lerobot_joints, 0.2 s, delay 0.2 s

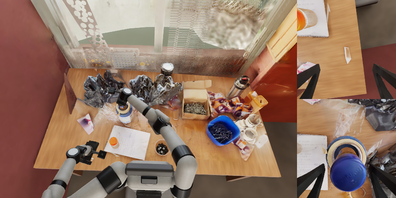R joints -57 -25 -43 -53 -23 62 -69, 521 216 271, 6 34 -94, 98 -18 0, 75. L joints -88 124 -107 -130 -22 -12 -60, 142 363 236, 0 0 -100, -98 21 0, 88. Camera -97 -5 1335, 51 2 -86, 3 -100 -1
{"right_j1.pos": -57.0, "right_j2.pos": -25.1, "right_j3.pos": -42.6, "right_j4.pos": -53.3, "right_j5.pos": -22.7, "right_j6.pos": 62.2, "right_j7.pos": -68.8, "right_grip.pos": 83, "left_j1.pos": -88.1, "left_j2.pos": 123.5, "left_j3.pos": -107.3, "left_j4.pos": -129.7, "left_j5.pos": -22.0, "left_j6.pos": -11.6, "left_j7.pos": -59.6, "left_grip.pos": 98}

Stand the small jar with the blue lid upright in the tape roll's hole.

{"right_j1.pos": -57.4, "right_j2.pos": -24.5, "right_j3.pos": -42.8, "right_j4.pos": -54.2, "right_j5.pos": -22.4, "right_j6.pos": 62.2, "right_j7.pos": -69.1, "right_grip.pos": 84, "left_j1.pos": -88.1, "left_j2.pos": 123.5, "left_j3.pos": -107.3, "left_j4.pos": -129.7, "left_j5.pos": -22.0, "left_j6.pos": -11.6, "left_j7.pos": -59.6, "left_grip.pos": 100}
